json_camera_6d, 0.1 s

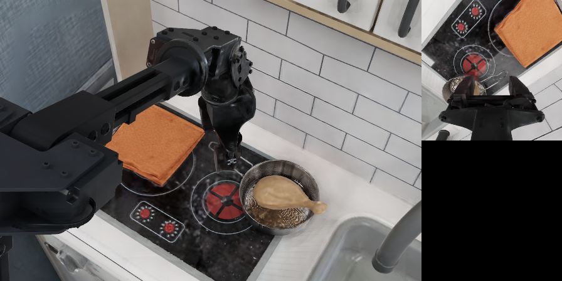R 10 2 665, 1 58 82, -26 -79 56, 56. Camera 628, 0 -58 -82
{"arm": {"position": [0.010, 0.002, 0.665], "rotation": [-0.964, 0.223, -0.144, -0.265, -0.786, 0.559], "gripper": 0.056}}

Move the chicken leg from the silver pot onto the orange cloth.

{"arm": {"position": [0.042, 0.015, 0.655], "rotation": [-0.996, 0.077, -0.039, -0.086, -0.816, 0.571], "gripper": 0.056}}
